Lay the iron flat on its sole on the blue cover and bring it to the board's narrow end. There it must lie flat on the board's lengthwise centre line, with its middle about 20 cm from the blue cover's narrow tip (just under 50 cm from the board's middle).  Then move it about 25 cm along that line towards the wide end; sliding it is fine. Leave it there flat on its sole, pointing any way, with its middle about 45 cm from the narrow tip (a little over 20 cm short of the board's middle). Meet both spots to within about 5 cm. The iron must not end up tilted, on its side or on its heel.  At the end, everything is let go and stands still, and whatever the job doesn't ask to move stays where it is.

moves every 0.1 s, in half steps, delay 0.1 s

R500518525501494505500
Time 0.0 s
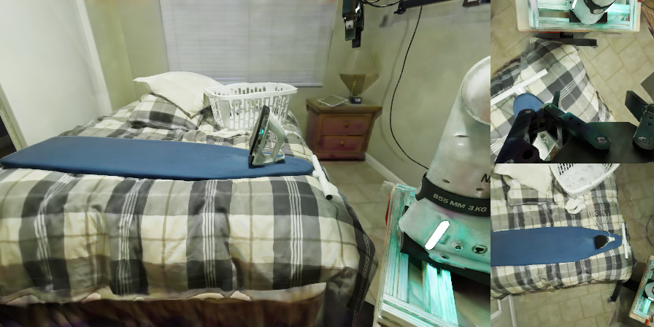C528 R573508414506597475444482419087e640445337

R502534549505488512500
R502550573507484516500
R505546560505486512500
R506550563506484513500
R503552568508482514500
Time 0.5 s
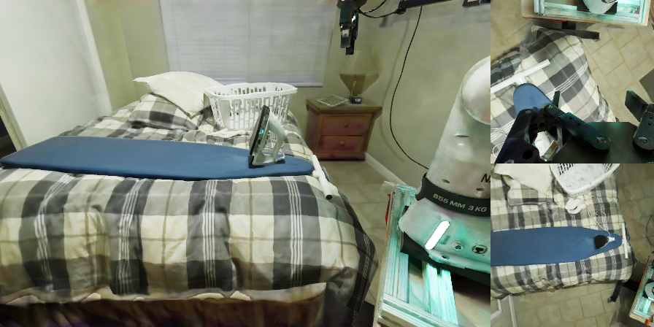C528 R573514422500597477450480416087e638444339

R502558577509480517500
R503546559506484513500
R502550561506482513500
R497552565509480517500
R495558573510478519500
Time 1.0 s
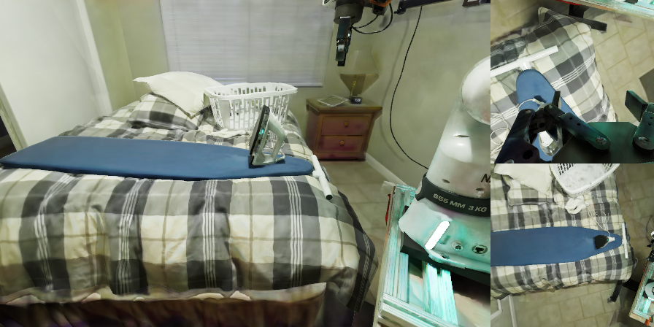C528 R573522434493598480460479411087e636443344

R496548555507484516500
R493550556505484519500
R487552559505484524500
R485560567506482526500
R486548552504486521500
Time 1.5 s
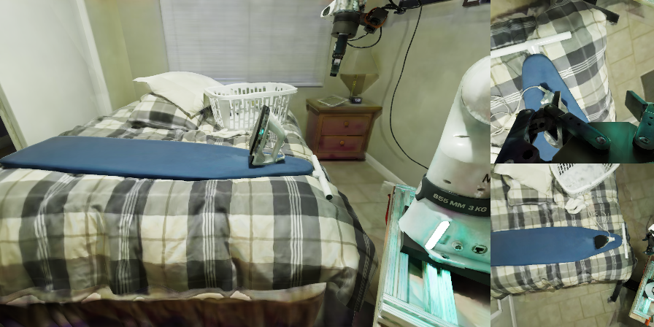C528 R574531446485598484471480406087e633442350

R485552554506486522500
R482554559507484525500
R482562568508482530500
R488550553505486524500
R489556556507486525500
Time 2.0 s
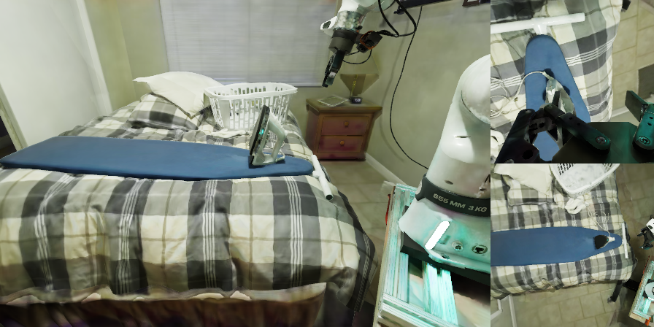C528 R573542456472595485483480404087e628442358

R484558560508486526500
R482560568511486529500
R483568571512486532500
R483576573513486533500
R487568566514486529500
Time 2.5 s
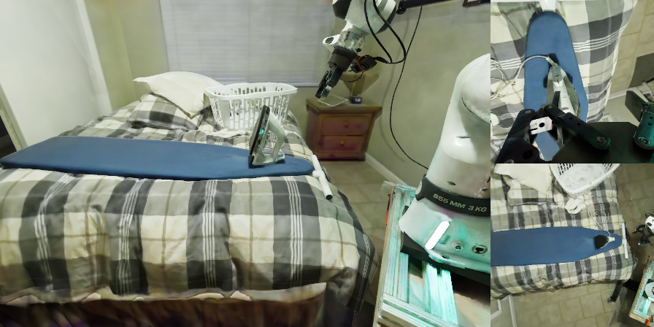C528 R570552464455588485494480402087e617442367

R486576561515488530500
R481578554515488534500
R484558539512490528500
R486558529511492529500
R482548520511492529500
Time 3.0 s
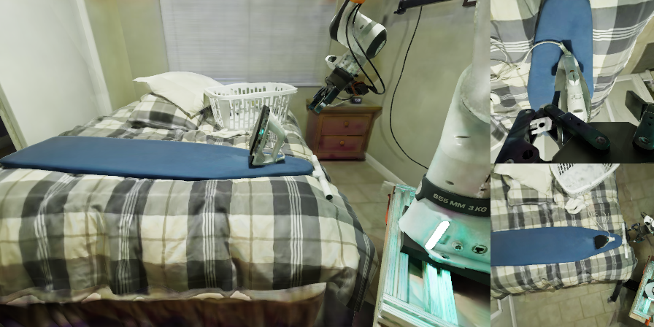C528 R567566471439579490501488401087e600447379

R476542514512494532500
R484528512508496526500
R484522507508498523500
R483514502509498521500
R480510498509498521500
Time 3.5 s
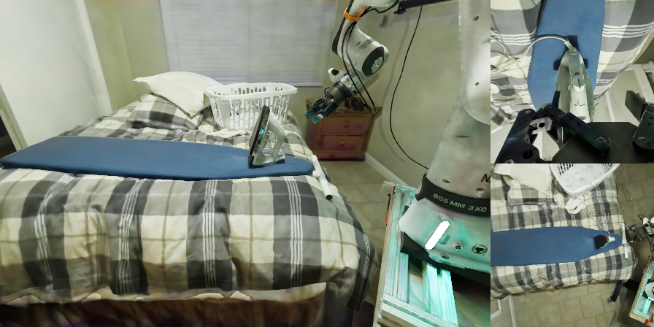C528 R565575473429570492504493400087e594452387

R482508495509500521500
R484510491507500520500
R487508490507500520500
R487508490508500518500
R488506493506500517500
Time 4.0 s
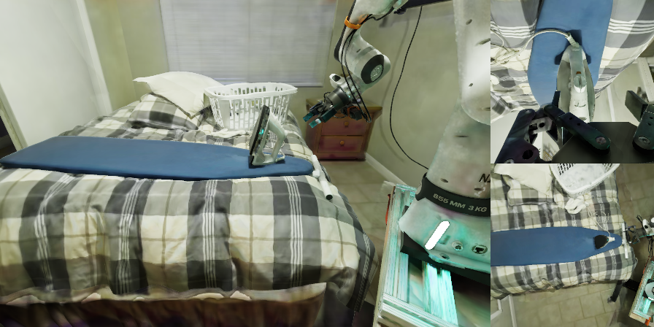C528 R563578472423564495504497400087e593454389

R490500494505500515500
R493496496503500511500
R494492499504500509500
R494490499502500508500
R492490498502500508500
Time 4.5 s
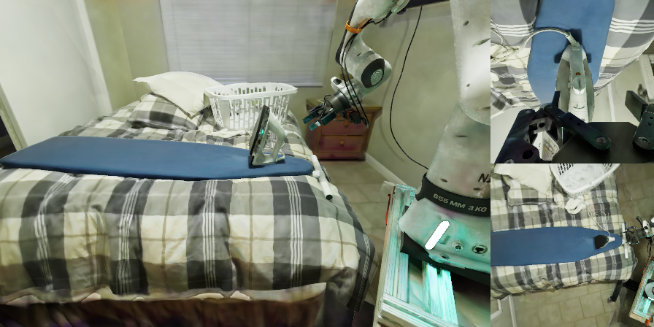C528 R562579471421561496504498400087e592455391

R495492497503500506500
R497494498
R499496497
R499496497
R498496499
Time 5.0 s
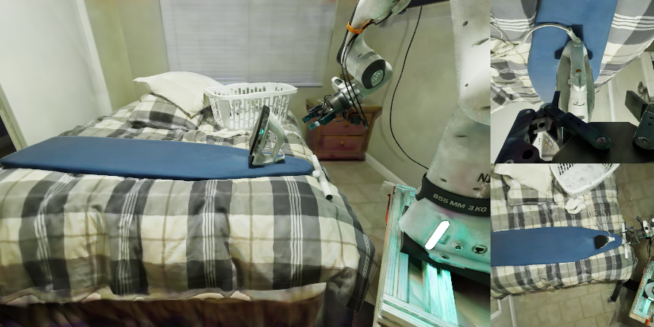C528 R562579471419559496504500400087e593455391

R498496499
R498496499
R498496499
R500496500
R500496500
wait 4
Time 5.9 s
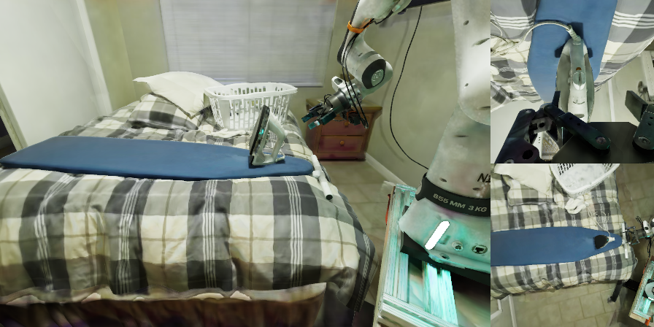C528 R561578471419558497504500400087e593455391

hold
R476518505
R453534510499504497500
R447540511
R439558514499504495493
R438568515498502492493
R446568518498502492495
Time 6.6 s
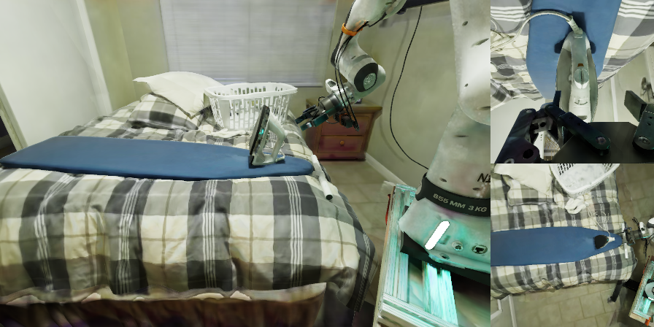C528 R553580471417556498502500400082e591456392

R447568520500500491494
R453564522500500491494
R459558520502500492494
R464554519502500492500
R478544518502500492500
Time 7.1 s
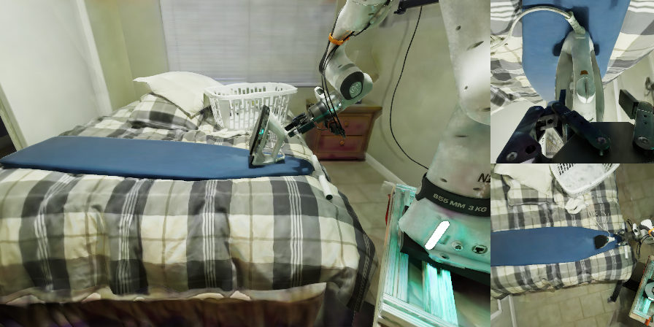C528 R544587471417556498501498400073e586460394

R481540517502500492494
R484538516502498492494
R482538515502498492495
R480540514502498492500
R480540514502500492500
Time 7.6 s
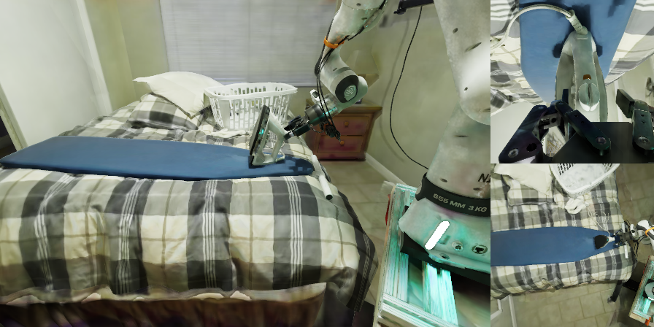C528 R540590472417556498501498400067e583462395

R480542514502500492500
R483538513502498492500
R489534512502498492460
R492530514502498492460
R497528514502500492460
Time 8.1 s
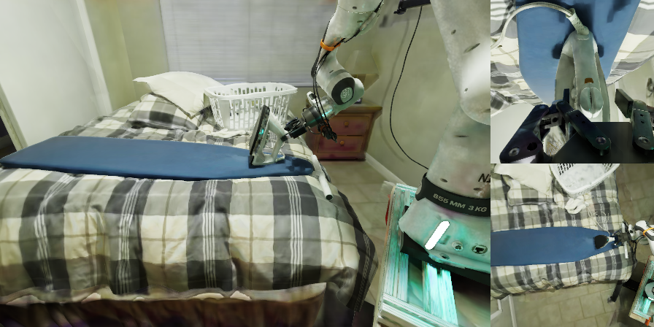C528 R538592472418557498501498400060e582463396

R497528514502500492460
R498528512502500492460
R496526507501498494463
R495526504501498494464
R495526504501498494464
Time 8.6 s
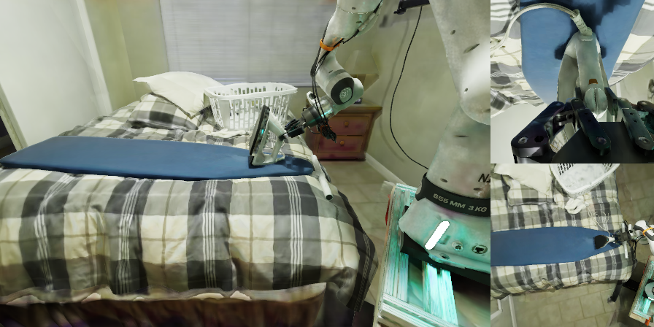C528 R538592473418557499501499400035e581463396

R495526504501498494464
R495526504501498494490
R495526504501498494490
R495526504501498494490
R495526504501498494490
R495526504501498494490
R495526504501498494490
R495526504501498494490
R495526504501498494490
R495526504501498494490
R495526504501498494490
R495526504501498494490
R495526504501498494490
R497498505501500494490
R498470508501500494490
R500444512501502494490
R502418513500504496490
R507408516500506496490
R508400514499506497490
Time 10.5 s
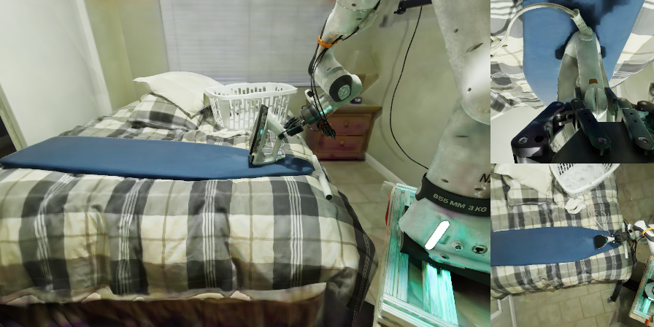C528 R537590474420560500500500400036e581462394

R511412509499506495490
R511428501499506490490
R509452496496506479490
R506468490495506469490
R501484487495506460490
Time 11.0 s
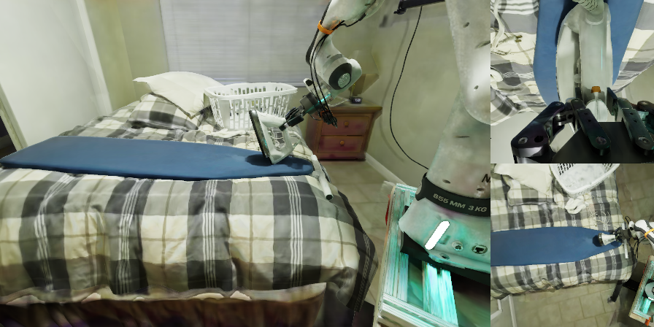C528 R539583478427568503497501400036e584457389

R498496487495506453490
R497512489494508450490
R499526493495508449490
R499544497494508450490
R500560500494508450490
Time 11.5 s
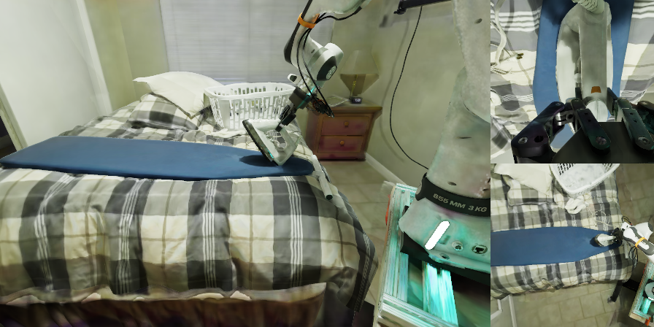C528 R535584476448585503495501400036e580456383

R498572503495506456490
R500580504495504460490
R507584504496504466490
R525574505496502470490
R519556511498504478490
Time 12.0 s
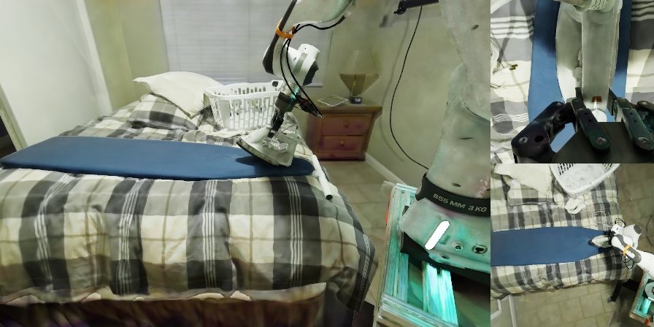C528 R528592475464593502493500400035e570461381

R522546510498504480490
R522544510497504482490
R522544510498502483490
R519542506497502485490
R519542506497502485490
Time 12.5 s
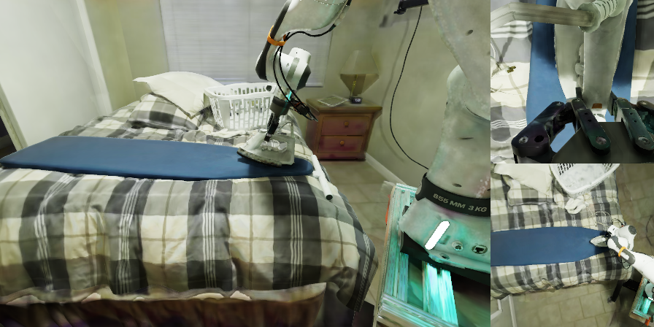C528 R525596476468595502493500400035e566464382

R519540506497502485490
R519540506497502485490
R524536507497502485490
R528532504498502487490
R530528503498502487490
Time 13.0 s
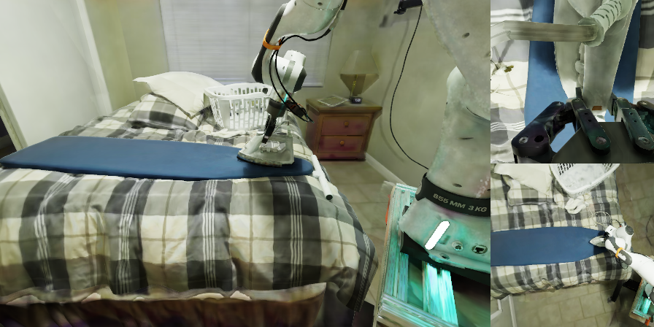C528 R523598476470595502493500400035e564467382

R532526504497502489490
R533526503497502489490
R533526503497502489490
R533526503497502489490
R533526503497502489490
R520510505497502489490
R506492506497502489490
R480488507497502489490
R453484510498502492490
R424480512497502494490
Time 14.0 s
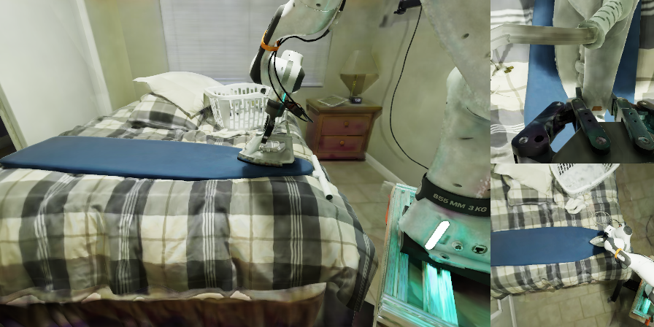C528 R522598477473596502493500400035e562468382

R403478513
R411478514
R409478517
R411480518
R425480519
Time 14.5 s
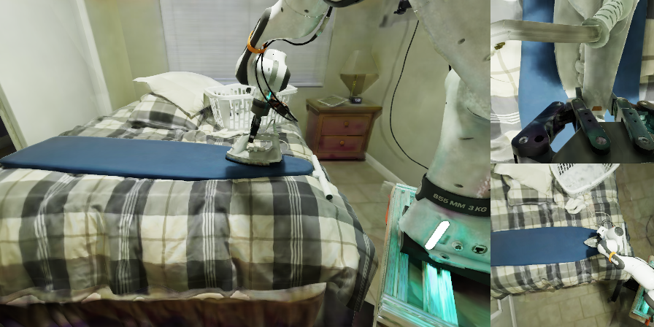C528 R507597477474596502493500400035e558472381

R417480520
R413480519
R423480518
R416480519
R412480521
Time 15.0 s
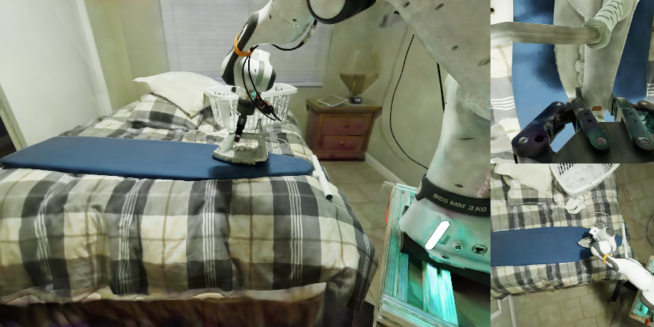C528 R494597478474596502493500400035e554478382

R422482520
R419484521
R421488522
R425490522
R447490520
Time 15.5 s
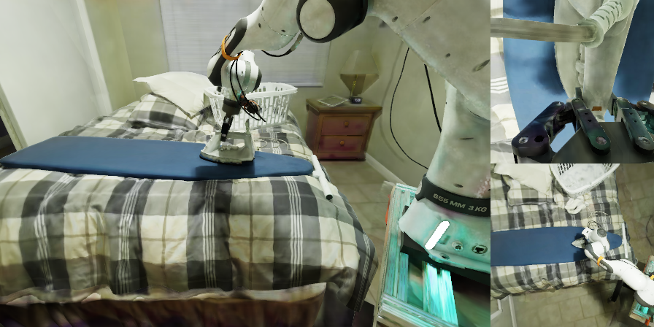C528 R478597479473596502493500400035e550485384

R455494518
R462498515
R464500514
R465502512
R469504510
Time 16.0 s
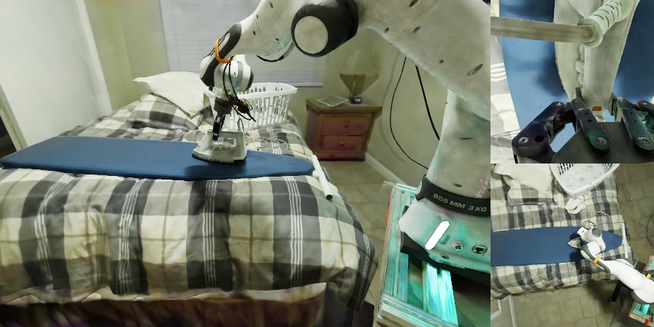C528 R470597481473596502493500400035e548491386

R473506507
R475508507
R476510505
R477510503
R483510502
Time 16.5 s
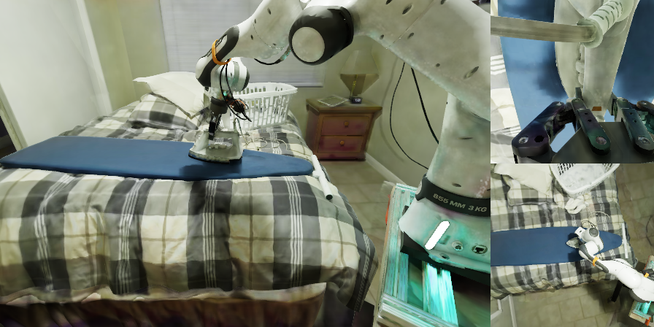C528 R466597482473596502493500400035e547495387

R487510502
R493510501
R496510500
R498510499
R498510499
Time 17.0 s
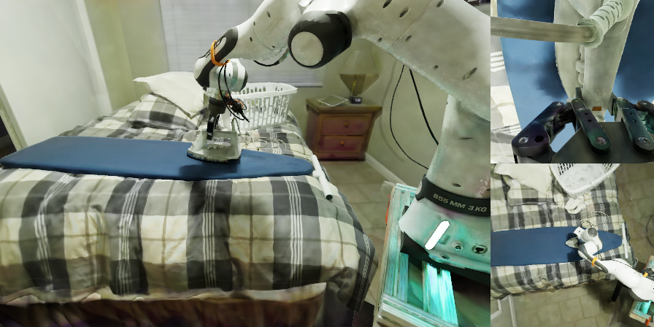C528 R464597482473596502493500400035e547496388

R498510499
R501510498
R501508498
R501508498
R502508497
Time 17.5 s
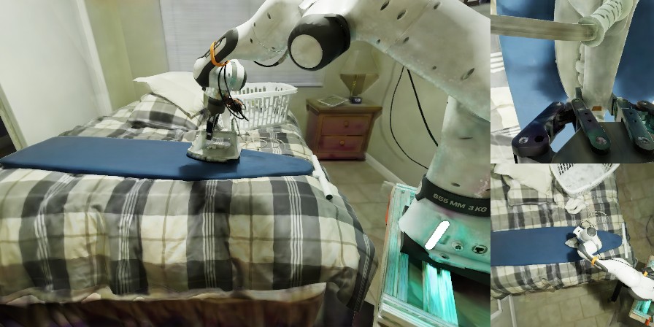C528 R464597483474597501492499400035e547497389

R502508497
R502508497
R504508498501500498540
R504506498501500498540
R504504498501500498540
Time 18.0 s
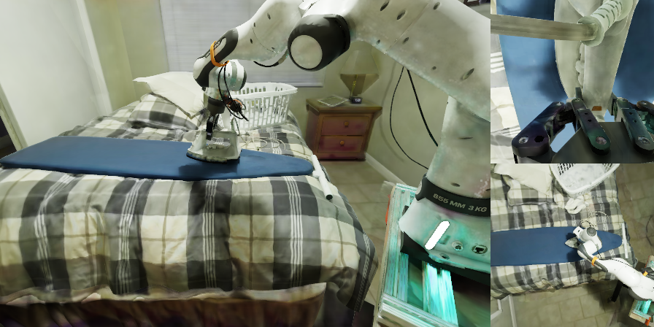C528 R463597482474597501492499400038e547498390

R506498501501502498532
R510488503501502498524
R510478503501500498515
R521444503501500498506
R536412502
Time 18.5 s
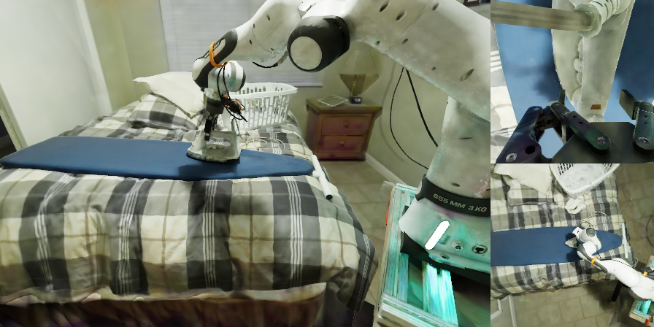C528 R462597482474597501492499400075e547497389

R549376498
R561350491
R566344480
R570348471494502499500
R558396466495502497500
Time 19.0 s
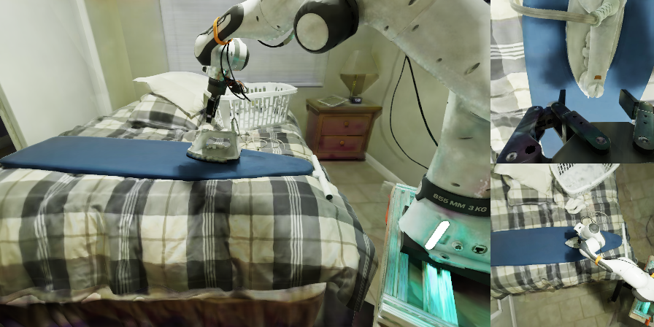C528 R466576486474596504492502400074e551489388

R548444465495502497500
R539482467495500497500
R535502471496500495500
R532504477
R530498480
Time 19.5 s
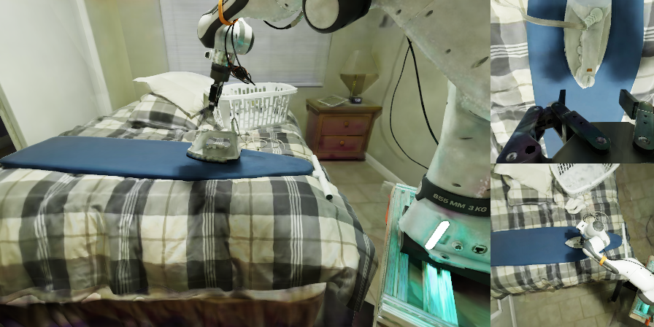C528 R469566484474597503492501400074e554480386

R526496483
R525500484
R524508491
R519512495
R509512500
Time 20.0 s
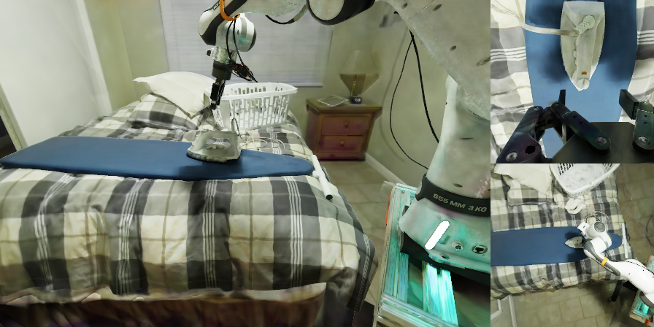C528 R472565482475597502491500400074e555478384

R501508503
R495504504
R493500505
R493500505
R493500505
